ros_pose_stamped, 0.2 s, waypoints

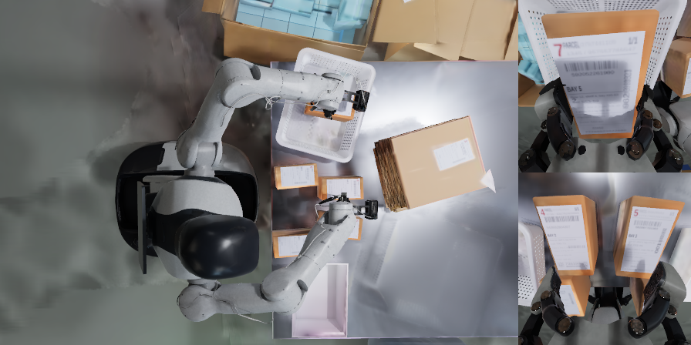R 509 15 221, 24 0 -97, -1 -100 0, 120. L 453 405 299, 19 -5 -98, -22 -98 0, 90. Camera 185 220 2000, 0 -3 -100, 100 -1 0
right_pose: {position: {x: 0.5091, y: 0.0148, z: 0.2215}, orientation: {x: 0.993, y: -0.003, z: 0.122, w: 0.001}}
right_gripper: {position: 0.1202}
left_pose: {position: {x: 0.4528, y: 0.4055, z: 0.2987}, orientation: {x: 0.989, y: -0.109, z: 0.100, w: 0.012}}
left_gripper: {position: 0.0896}

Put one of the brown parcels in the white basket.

right_pose: {position: {x: 0.5113, y: 0.0346, z: 0.2155}, orientation: {x: 0.992, y: 0.000, z: 0.126, w: 0.000}}
left_pose: {position: {x: 0.4640, y: 0.4343, z: 0.2945}, orientation: {x: 0.987, y: -0.118, z: 0.105, w: 0.016}}
left_gripper: {position: 0.0496}
